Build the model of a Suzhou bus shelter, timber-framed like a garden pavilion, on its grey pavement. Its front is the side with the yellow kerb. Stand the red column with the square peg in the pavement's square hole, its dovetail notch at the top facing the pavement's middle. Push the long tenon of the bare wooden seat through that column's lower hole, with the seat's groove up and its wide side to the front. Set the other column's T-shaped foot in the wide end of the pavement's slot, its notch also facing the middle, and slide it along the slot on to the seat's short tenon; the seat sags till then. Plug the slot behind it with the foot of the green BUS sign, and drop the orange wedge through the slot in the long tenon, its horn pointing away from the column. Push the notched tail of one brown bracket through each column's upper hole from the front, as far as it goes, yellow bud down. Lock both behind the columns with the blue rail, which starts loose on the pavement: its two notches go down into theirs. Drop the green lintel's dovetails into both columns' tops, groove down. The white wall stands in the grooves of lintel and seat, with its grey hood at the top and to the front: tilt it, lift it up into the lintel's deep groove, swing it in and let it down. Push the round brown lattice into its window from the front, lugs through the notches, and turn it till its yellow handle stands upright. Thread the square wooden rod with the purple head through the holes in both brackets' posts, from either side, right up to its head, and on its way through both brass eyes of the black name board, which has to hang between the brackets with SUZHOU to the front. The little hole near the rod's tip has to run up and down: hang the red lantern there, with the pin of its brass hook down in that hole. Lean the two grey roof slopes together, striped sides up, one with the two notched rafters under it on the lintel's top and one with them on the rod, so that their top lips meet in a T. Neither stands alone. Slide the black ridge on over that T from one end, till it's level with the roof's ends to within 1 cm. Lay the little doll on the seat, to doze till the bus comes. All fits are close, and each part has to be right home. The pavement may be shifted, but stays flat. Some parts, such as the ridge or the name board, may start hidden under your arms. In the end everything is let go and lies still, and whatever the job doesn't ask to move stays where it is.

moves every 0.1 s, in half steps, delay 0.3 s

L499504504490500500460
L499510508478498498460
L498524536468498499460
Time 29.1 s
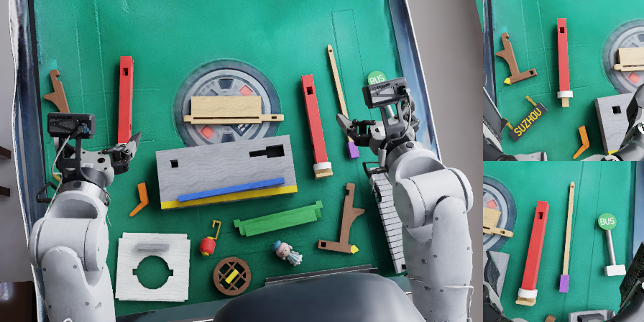C581 R558742317477561576596503527121e584734197 L435733301499557582600503499121e443729181

L497540558462498498460
L494554574462498498469
L495564580462498498483e472462623
L497572579464498498495e475454615
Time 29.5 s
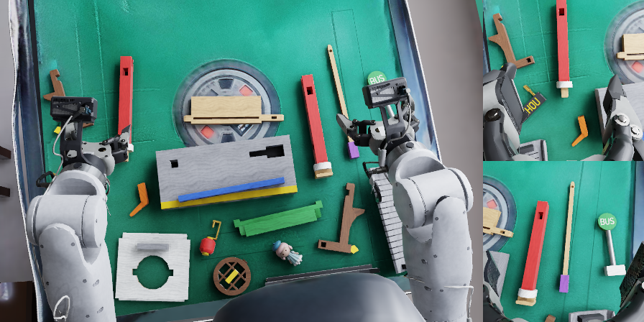C581 R558742317477561576596503527121e584734197 L435740306499574567600501500064e440728194

L492572576465500500500
L494568560468500499500
L498560550470498499500
L500548536476498500500
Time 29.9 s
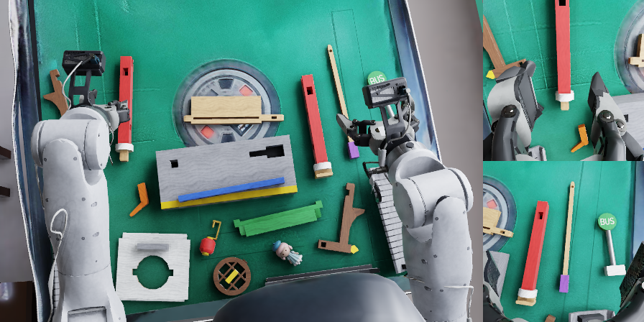C581 R558742317477561576596503527121e584734197 L433755321499589545600500501048e437720217

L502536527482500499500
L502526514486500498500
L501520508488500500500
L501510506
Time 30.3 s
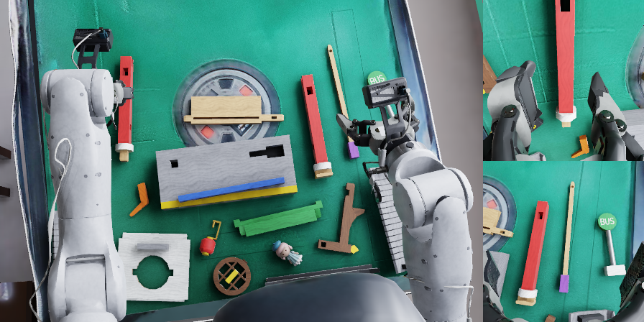C581 R558742317477561576596503527121e584734197 L433766329500596528600500502048e439711232

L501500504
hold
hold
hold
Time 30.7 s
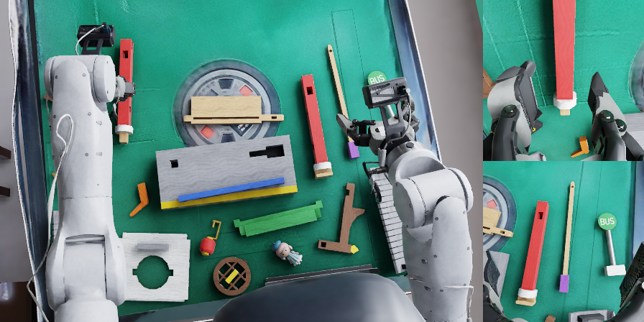C581 R558742317477561576596503527121e584734197 L433768330500597523600500502047e439706237

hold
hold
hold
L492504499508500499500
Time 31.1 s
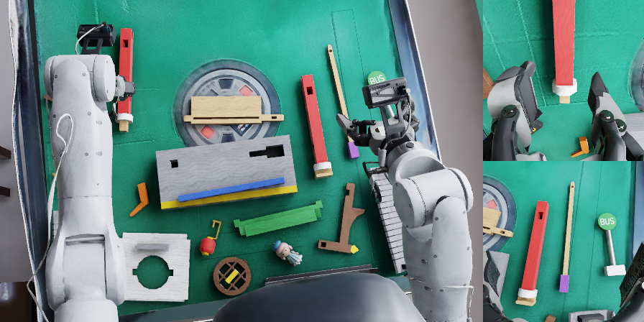C581 R558742317477561576596503527121e584734197 L433768330500597523600500502047e439707236

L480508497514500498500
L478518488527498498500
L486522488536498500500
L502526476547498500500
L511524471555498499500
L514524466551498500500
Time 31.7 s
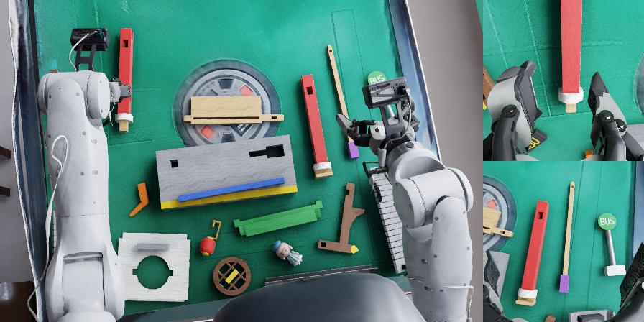C581 R558742317477561576596503527121e584734197 L430770331500591542600499501047e438715225

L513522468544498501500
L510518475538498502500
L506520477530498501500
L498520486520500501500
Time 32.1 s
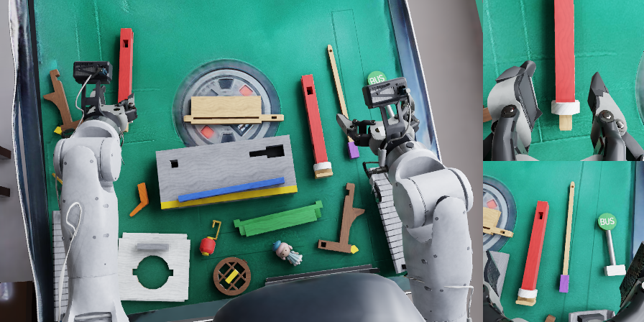C581 R558742317477561576596503527121e584734197 L433772328500568574600499502047e439726204

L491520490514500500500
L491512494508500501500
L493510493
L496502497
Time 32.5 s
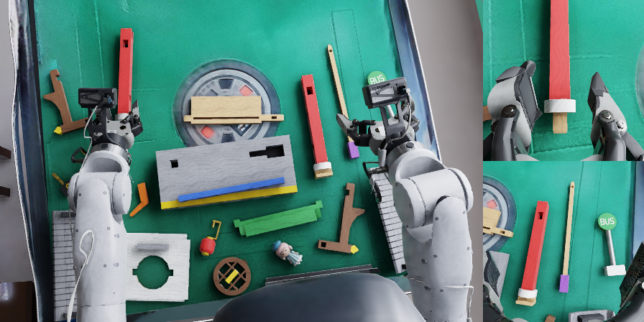C581 R558742317477561576596503527121e584734197 L434774326499553585600499501047e441729194

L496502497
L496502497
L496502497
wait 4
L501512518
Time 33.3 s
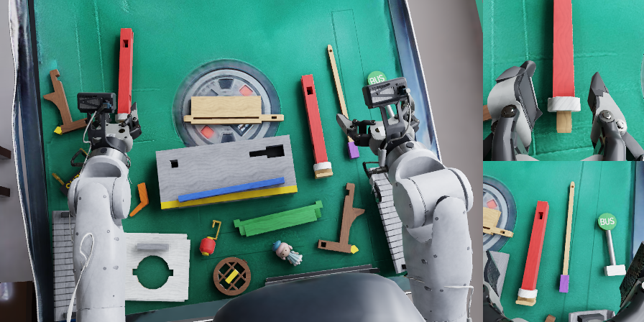C581 R558742317477561576596503527121e584734197 L433776325499553585600500502047e441729195

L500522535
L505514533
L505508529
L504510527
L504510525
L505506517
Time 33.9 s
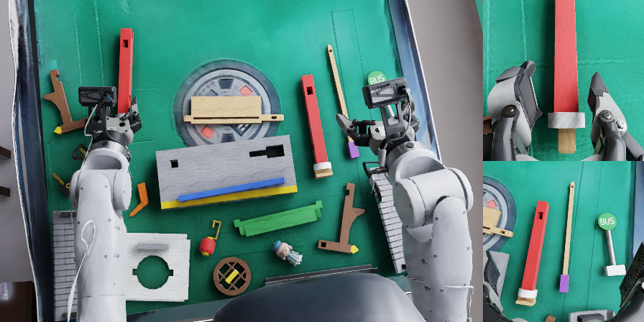C581 R558742317477561576596503527121e584734197 L432779330498553585600500502047e441728200

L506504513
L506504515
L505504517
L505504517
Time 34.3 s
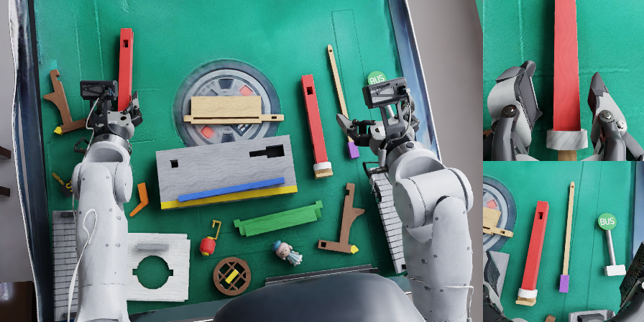C581 R558742317477561576596503527121e584734197 L432782333498553585600500502047e441727204

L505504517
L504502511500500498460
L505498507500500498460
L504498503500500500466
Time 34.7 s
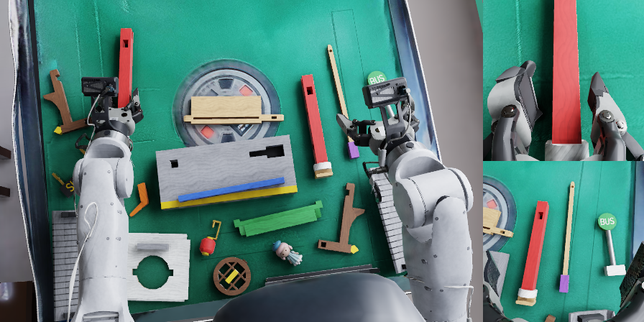C581 R558742317477561576596503527121e584734197 L432783336498553585600500502047e441726206

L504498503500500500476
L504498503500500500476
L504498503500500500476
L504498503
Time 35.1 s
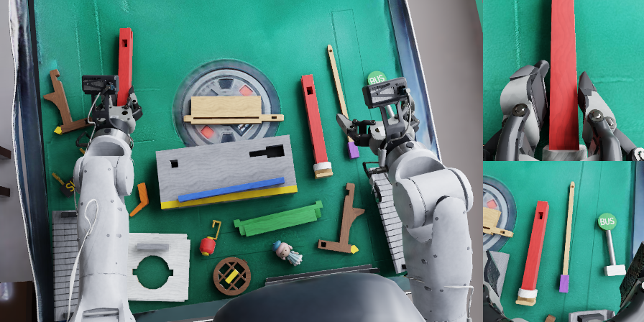C581 R558742317477561576596503527121e584734197 L433783336499553585600499502026e441726207

L504498503
L504498503
hold
hold
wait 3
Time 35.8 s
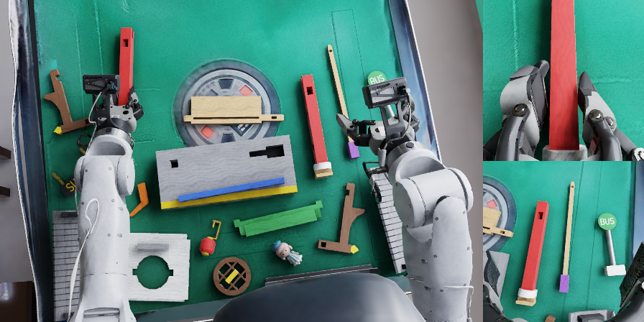C581 R558742317477561576596503527121e584734196 L433783336499553585600499502026e441726207

R475488492503496509460 L500476500
R450474484506490515460 L500454500
R437466478505486519460 L498444498
R437466478505484521460 L495452491
R437464478505484521466 L498458488502500498490
R464480486502492512480 L497474493
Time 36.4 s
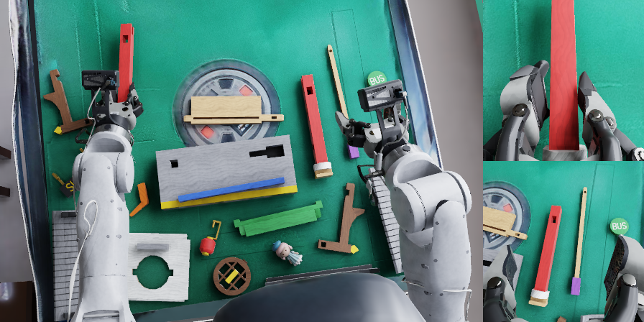C581 R550738315468556576594510532079e583734195 L434776337499553585600499502026e441726206

R446468481502486514494 L505460472509502497490
R418450470502476525500 L514436450513504494490
R402434466502470527500 L521424431520504491490
R404436466498470524500 L527422423524504490490
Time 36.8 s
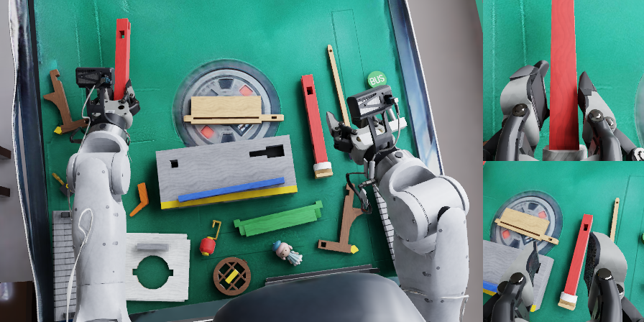C581 R539732311454551573589521541045e580734195 L435768334500550586600498501026e441728200

R404432466497470520500 L534426418526506490490
R405432464495470517500 L536428419528506488490
R405430462494468513500 L538432417531506487490
R405434460490468509500e507494584 L538432415531506485490
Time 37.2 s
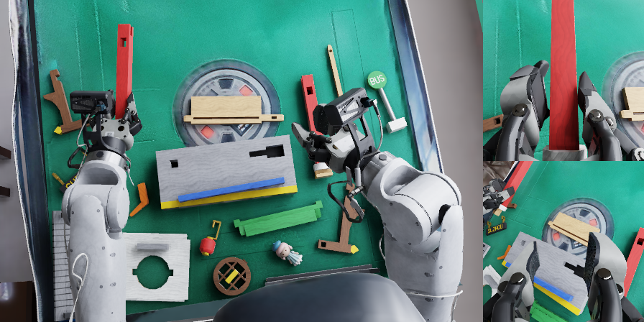C581 R517718302429541557571538560045e576735202 L442749319507532594599490496026e443729180

R420442467491474505500e520490586 L534446427525506486490
R438458472494478499500 L528456440520504489490
R444462473492480499500 L525460445520504489490
R460472481496486499500e517484556 L518474462513502492490
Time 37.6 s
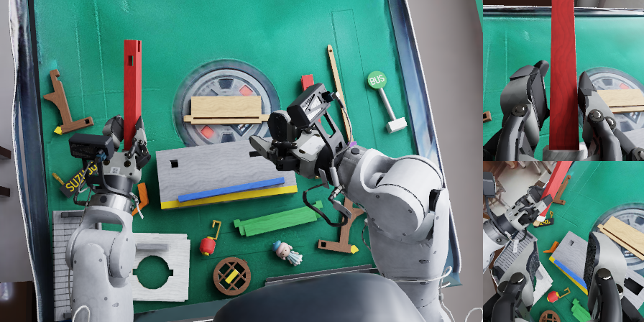C581 R499707294417540539555546569045e574734214 L449736304514511598598482488026e446727164

R459470479496486499500e527480561 L519476460513502492490
R456478471491484492500 L526462452520502491490
R445468465491482492500 L532460442520504489490
R461474477494488497500e507474556 L522476463511504492490
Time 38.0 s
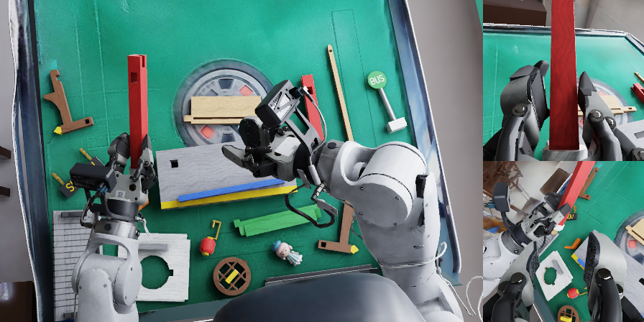C581 R491701290414542529548550572045e574731225 L453730297515500599597479485026e449724155

R467480476494490497500e520472552 L518478462513502492490
R472492473493492491500 L524464449520502489490
R463488468495490491500 L530466442520502487490
R473488479497492495500e510474540 L518480462513502492490
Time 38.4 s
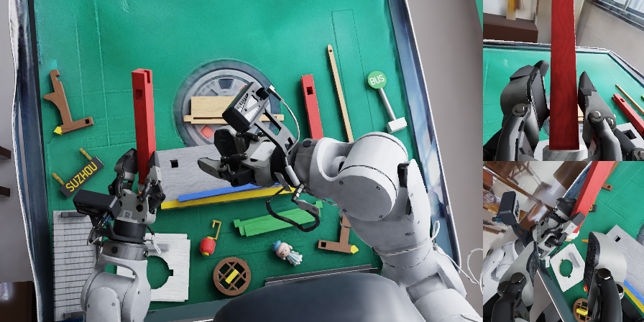C581 R483697283413546517543553573045e574726236 L457723288517486598595475480026e451720148

R480498485e525478532 L515486468511502494490
R487510494 L516482464513500494490
R486512488499498496500 L516486464510500491490
R487506490e519484519 L513490472507502493490
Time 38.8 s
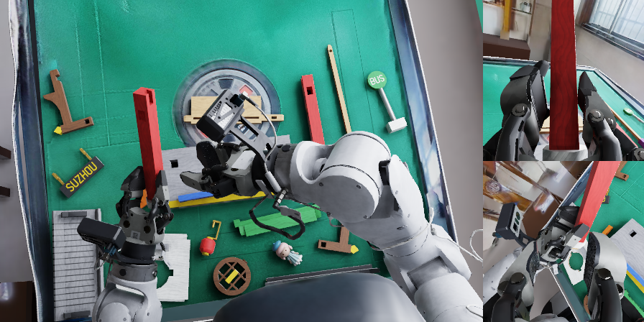C581 R477695279414550512541554573045e576722242 L461717280517473595593472476026e453716142

R489504494e528480525 L509490479507502495490
R498506502 L507492481507500497490
R502504502 L505496481
Re526482516 L505500483503500496490
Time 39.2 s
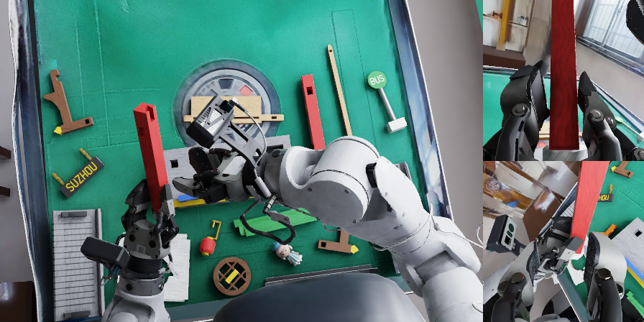C581 R474696276414550510541555573045e579720245 L464714275516466593591469474026e455714139

Re531478521 L505496485505500497490
R504506503 L505498485505502497490
L505498485505502497490
L502500488
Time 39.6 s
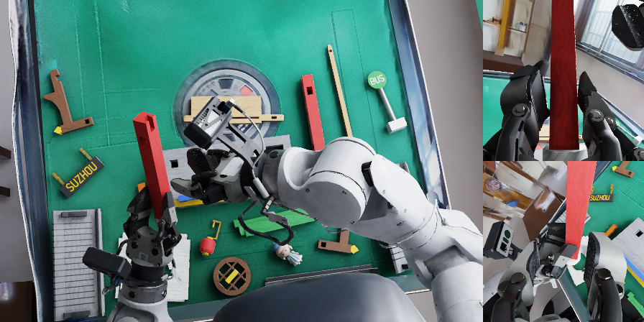C581 R474696276415551511541554573045e583717248 L465713271515462591591469473026e455713138

Re516486511 L503502494
Re516486511 L501502496
R502500502
R500500500
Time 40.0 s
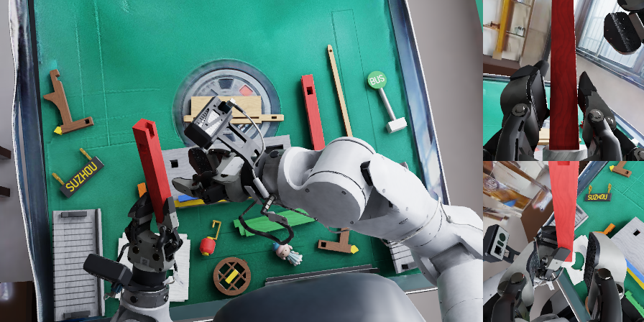C581 R474697276414551510541555573045e585716249 L465713270515461591591468472026e455712137

hold
hold
hold
hold
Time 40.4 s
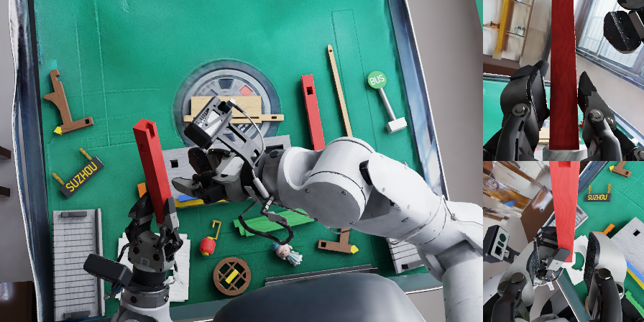C581 R474697276415551511542554573045e586715250 L465713270515461591590468472026e455712137

hold
R481510505500502498500
R466516507499506496500
R469514503499504496500
R473510502500502498500
R475512506e488492510
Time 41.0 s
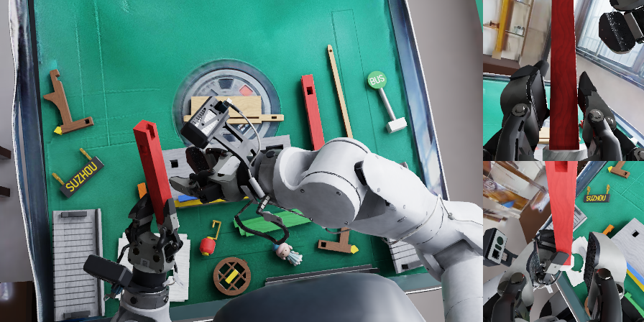C581 R472699277416553513544554572045e584714251 L465713269515461591590468471026e455712137

R477512502498502498500e490492511
R488508502
R488504502
R487506504
